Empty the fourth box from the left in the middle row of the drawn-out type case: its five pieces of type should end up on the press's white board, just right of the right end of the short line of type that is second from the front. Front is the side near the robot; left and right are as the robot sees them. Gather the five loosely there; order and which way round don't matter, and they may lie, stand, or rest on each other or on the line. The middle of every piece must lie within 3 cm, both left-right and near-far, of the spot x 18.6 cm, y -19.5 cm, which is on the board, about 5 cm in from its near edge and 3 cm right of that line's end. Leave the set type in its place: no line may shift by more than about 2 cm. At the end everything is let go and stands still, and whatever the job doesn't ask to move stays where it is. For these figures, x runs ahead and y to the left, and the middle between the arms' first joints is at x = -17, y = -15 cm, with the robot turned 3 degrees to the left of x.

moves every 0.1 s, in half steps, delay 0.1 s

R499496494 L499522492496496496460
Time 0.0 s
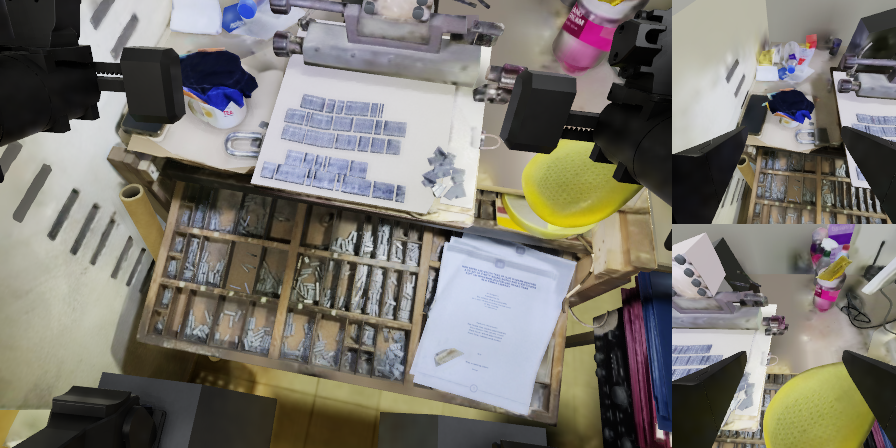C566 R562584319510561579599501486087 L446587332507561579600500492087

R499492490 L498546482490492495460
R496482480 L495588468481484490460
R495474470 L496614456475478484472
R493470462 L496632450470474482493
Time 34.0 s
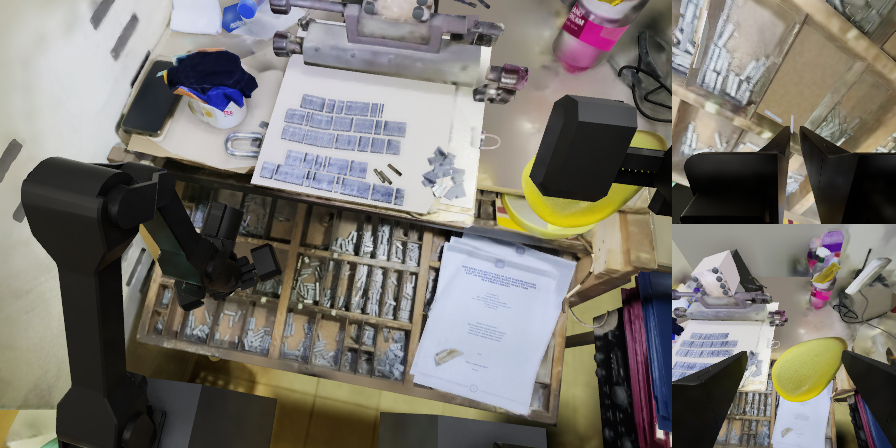C566 R559571301510560579599501486086 L456705307506598517594489533009

L500512504
L501516506
L502510504
L500510504
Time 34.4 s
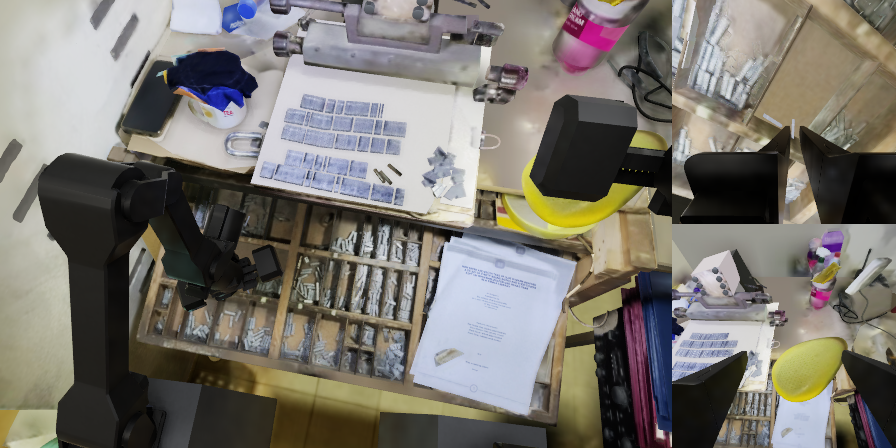C566 R559571301510560579599501486086 L456708307506598517594489533009

L503514506
L503518506
L501516506
L500514504
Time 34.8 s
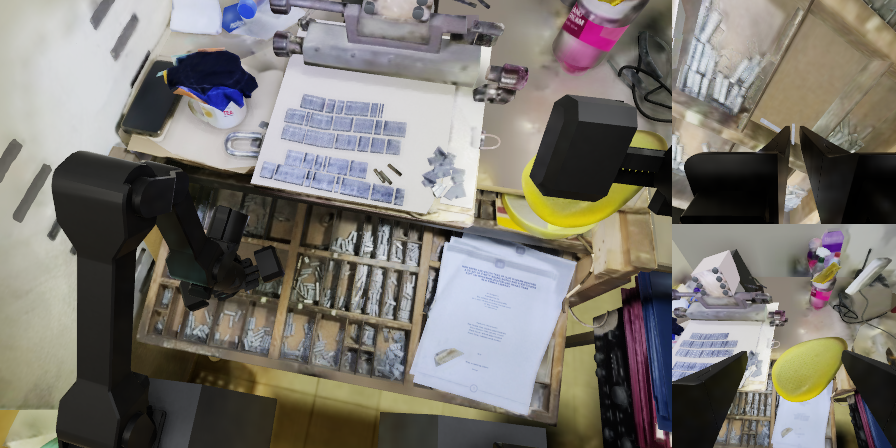C566 R559571301510560579599501486086 L456710308506598517594489533009

L502510504
L502504504
hold
hold
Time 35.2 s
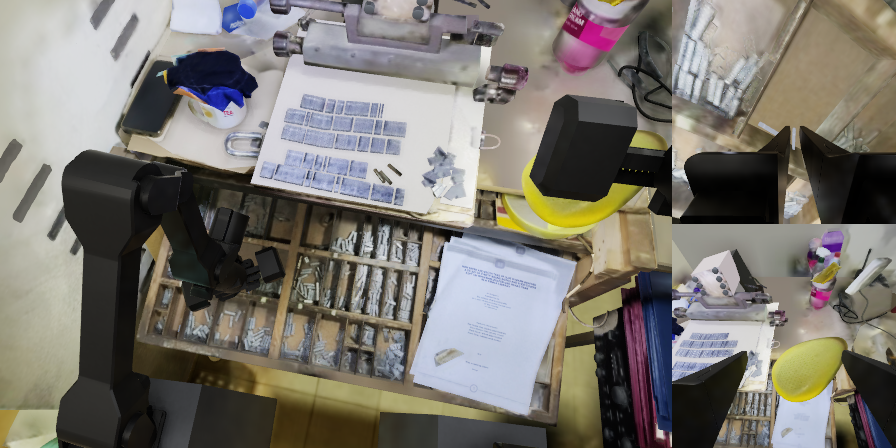C566 R559571301510560579599501486086 L456712308506598517594489533009

hold
L500502500500500500491
L500500502500500500491
hold
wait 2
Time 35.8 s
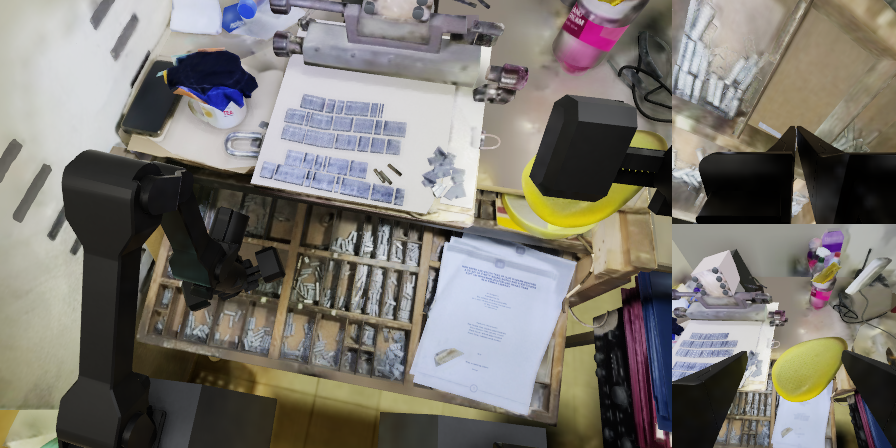C566 R559571301510560579599501486086 L456712308506598517594489533000

L500496500
L500492498
L497476494
L495462492
L497454490
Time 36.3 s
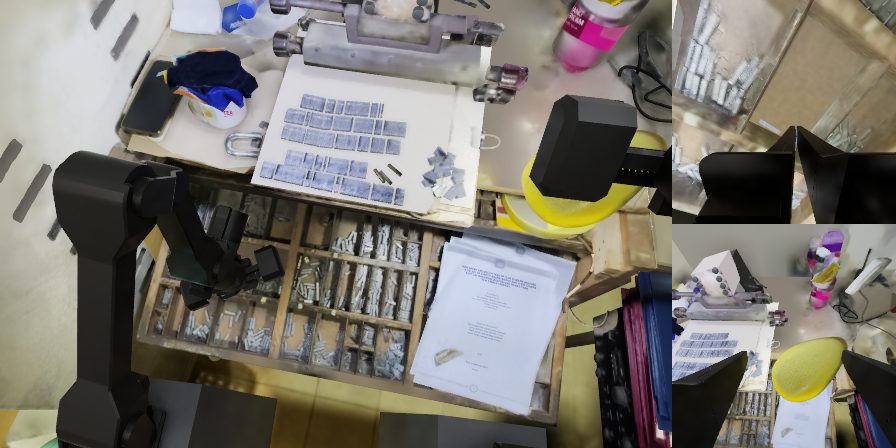C566 R559571301510560579599501486086 L456709308506598517594489533000

L497452490
L497472494
L498490496
hold
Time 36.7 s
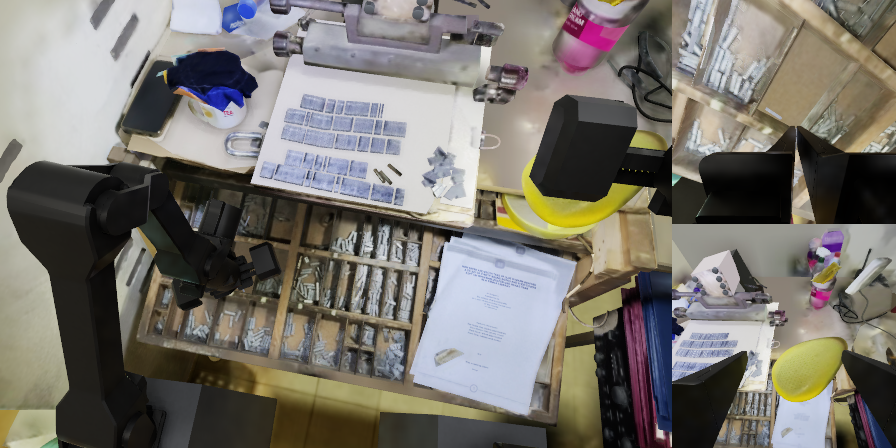C566 R559571301510560579599501486086 L456702307506598517594489534000

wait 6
L500478500
L500452498
L496410494
L489380491500498502500
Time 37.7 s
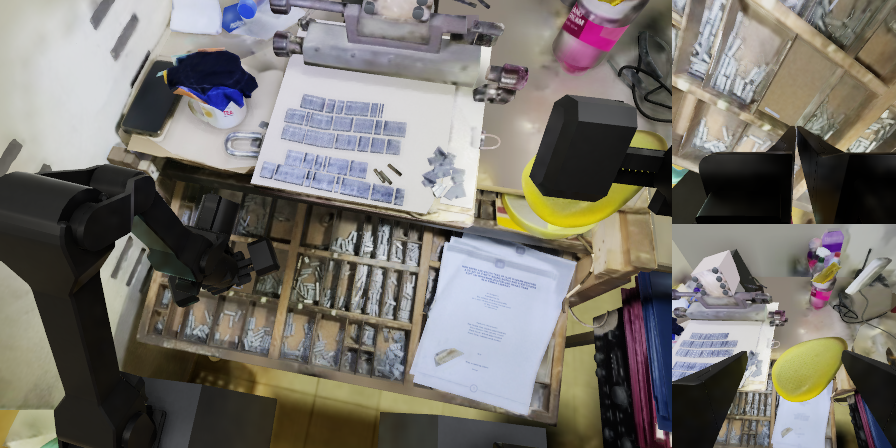C566 R559571301510560579599501486086 L455695307506598518594488533000

L479364488498490502500
L471362488496484502500
L471358494498482502500
L475358492496482502500
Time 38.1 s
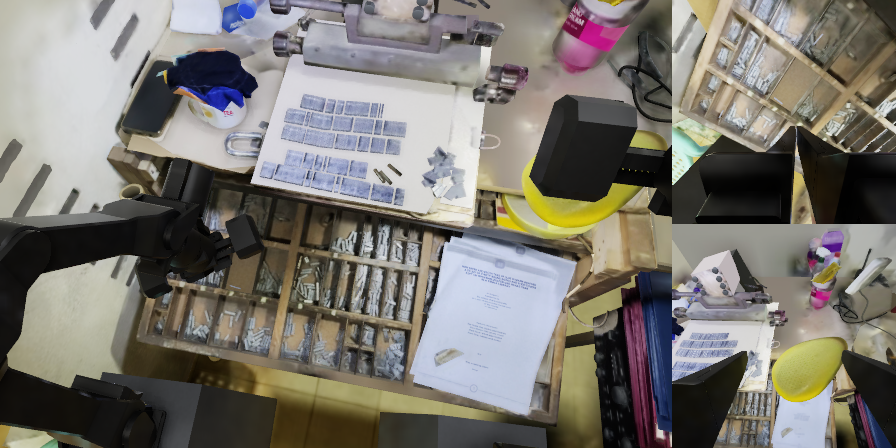C566 R559571301510560579599501486086 L452669305504599517591490540000

L494358495496484500500
L510356499498484500500
L539364505505488492500
L561370511513492485500
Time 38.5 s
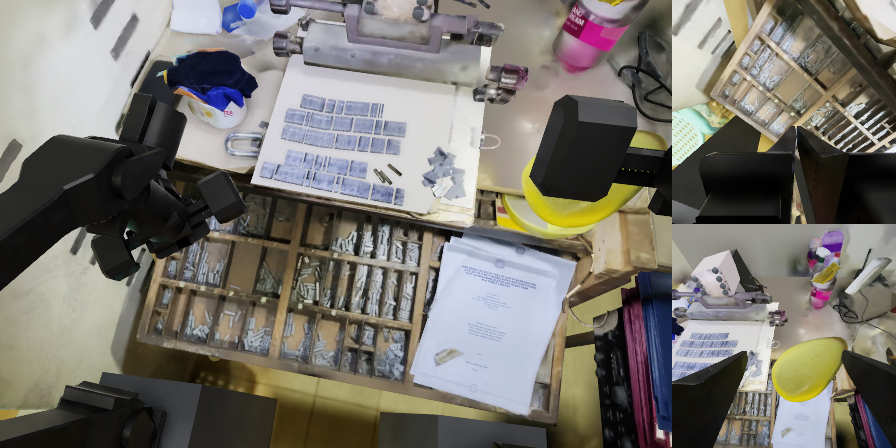C566 R559571301510560579599501486086 L452640305502599515586491550000

L586386517516494481500
L600396520514494481500
L612416525513494483500
L621428532511494483500
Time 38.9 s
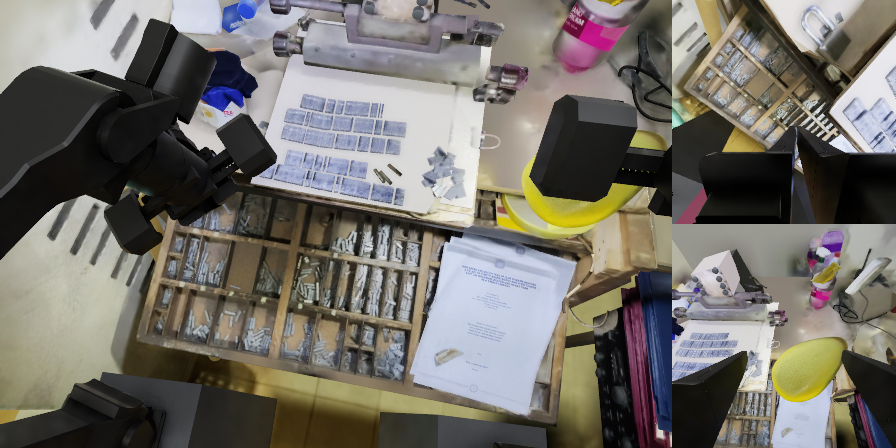C566 R559571301510560579599501486086 L469618310512596526582476552000

L632458537499494488500
L634478543490494495500
L632506543484496497500
L628520545484496495500
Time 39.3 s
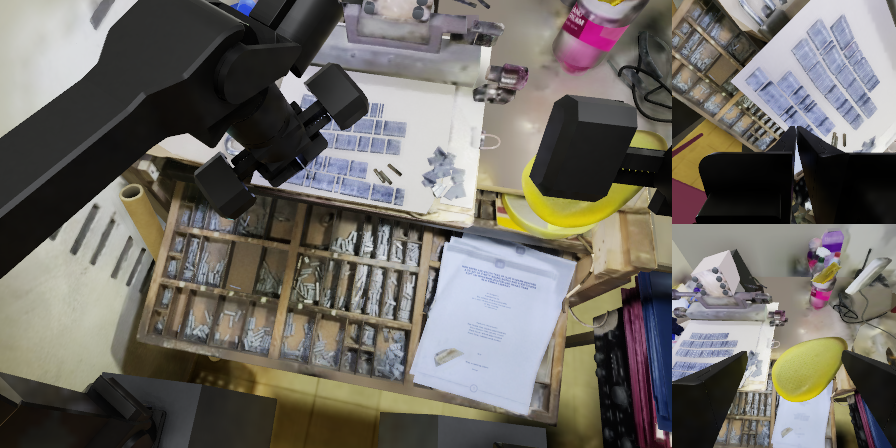C566 R559571301510560579599501486086 L495611318516596525579472555000

L604536539488496497500
L583542533492498499500
L548542522
L523534516
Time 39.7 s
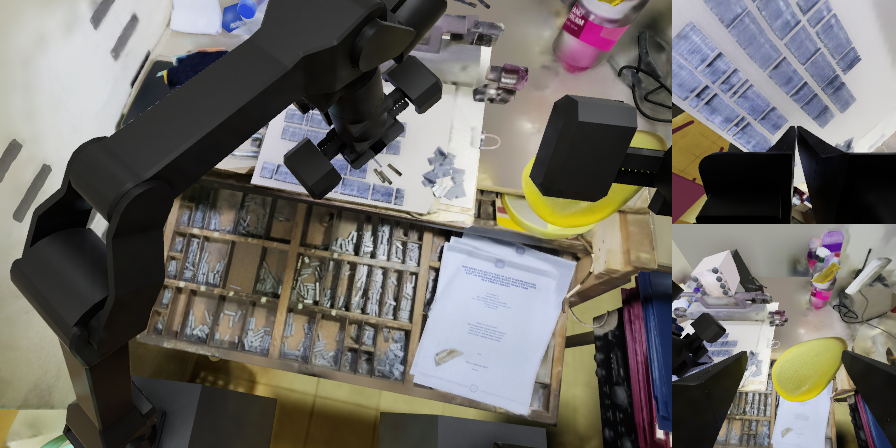C566 R559571301510560579599501486086 L514619325517597517577476559000

L509520507
L504508502
hold
hold
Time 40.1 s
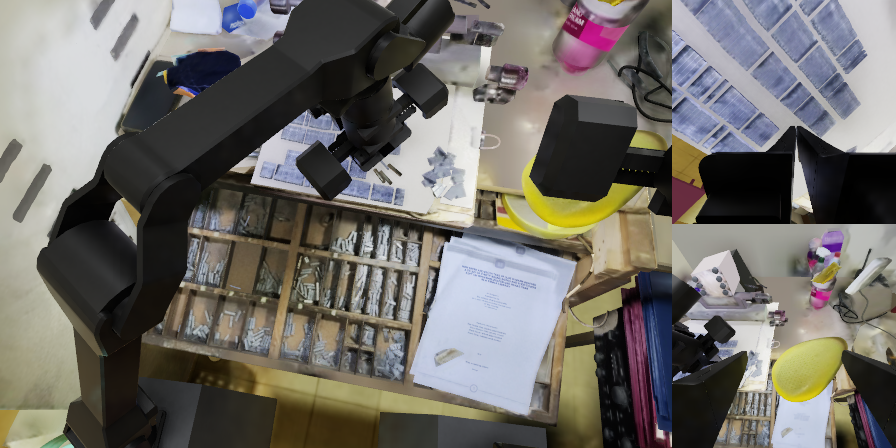C566 R559571301510560579599501486086 L516622326517597517577476559000

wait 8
L500500500500500500514
L500498500500500500510
L489480491500500500508
L477460486500500500495
L435454469504496500500
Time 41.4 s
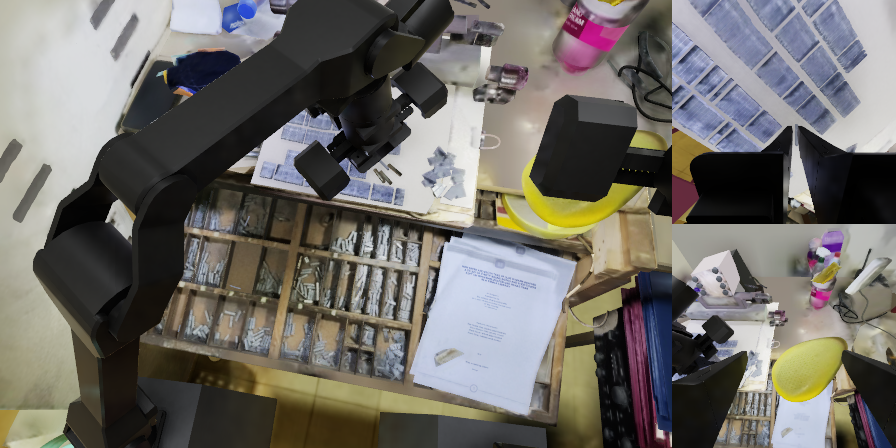C566 R559571301510560579599501486086 L515620325516597517577477559007

L398456457508492501500
L375472448510492501500
L367486449508492501500
L366512453504490504500
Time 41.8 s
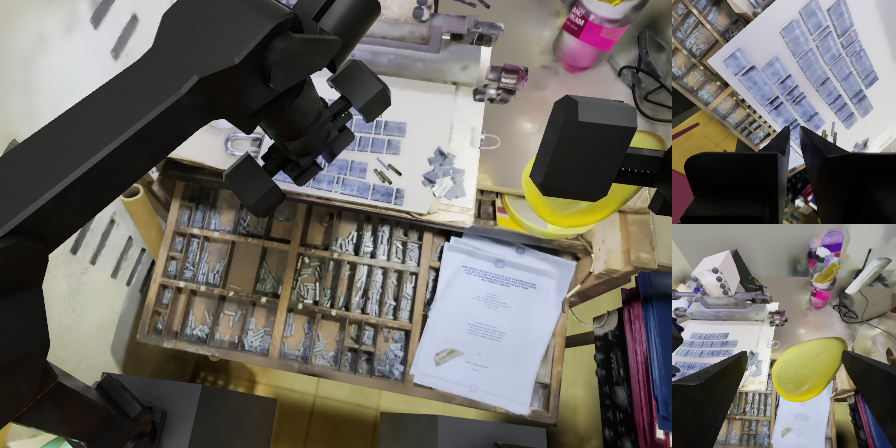C566 R559571301510560579599501486086 L495612316515596522575474561009

L366528459501486506500
L369552467493482509500
L373566473487478509500
L386588480485476511500
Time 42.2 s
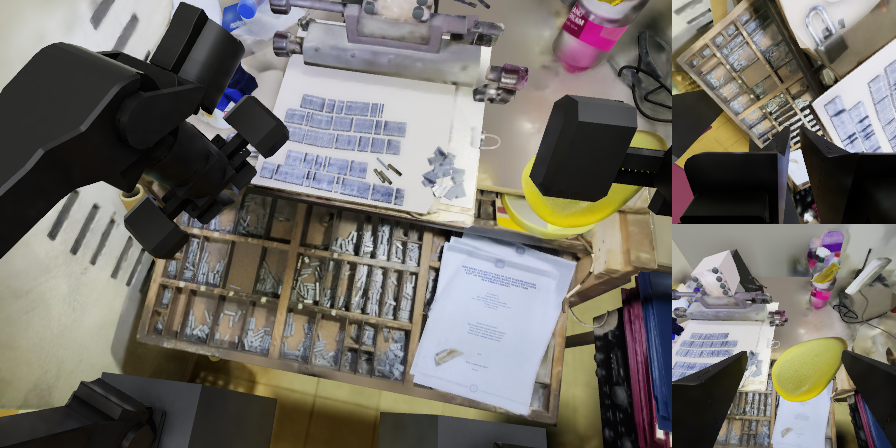C566 R559571301510560579599501486086 L468618308509597522569478569009

L400604484485476511500
L429622490488474505500
L448632496494468501500
L474640500498466496500
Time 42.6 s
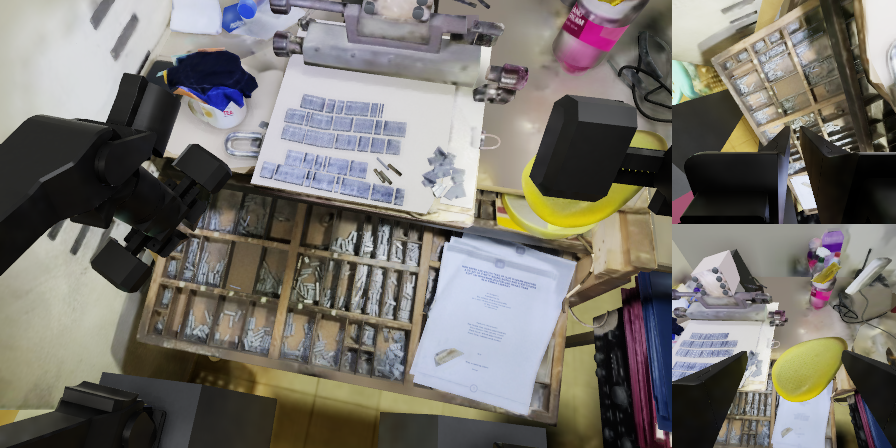C566 R559571301510560579599501486086 L451640305501599514556488582009

L490644503499466494500
L504644506499466494500
L511644507499468494500
L511642507499470494500
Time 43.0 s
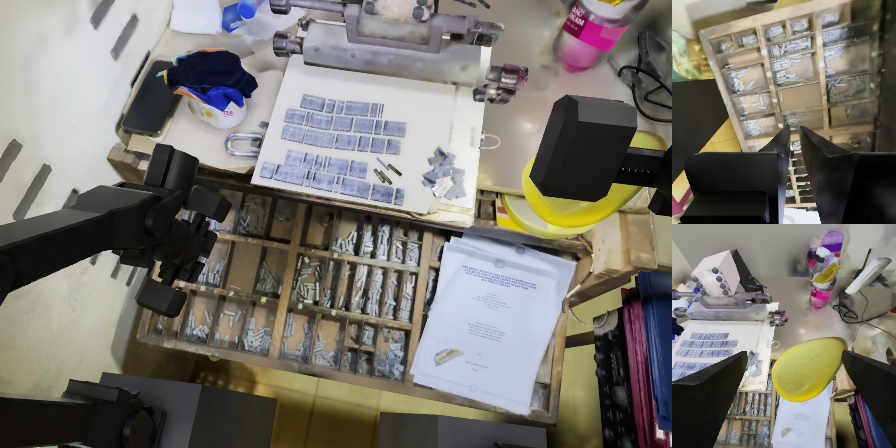C566 R559571301510560579599501486086 L449668305501599513535487593009

L508640505499472494500
L506620505500484496500
L504600506500494498500
L501570506
